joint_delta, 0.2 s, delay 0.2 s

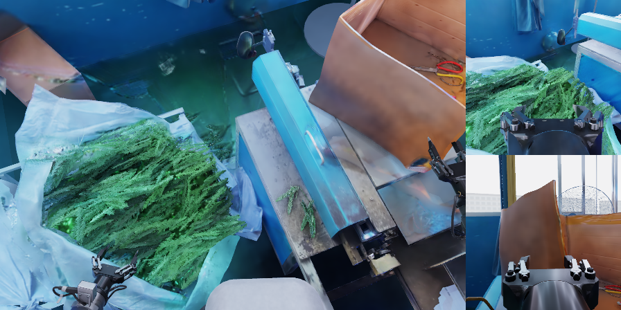R joints -5 -15 -55 91 100 31 -28, 514 -573 273, 98 21 5, 21 -98 0, 58. L joints 120 -71 -71 -136 -26 30 29, 299 336 21, 79 -19 -58, -25 -97 -2, 88. Camera 52 6 1213, 42 -1 -91, -4 -100 0

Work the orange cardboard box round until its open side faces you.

R497495495516495510513499
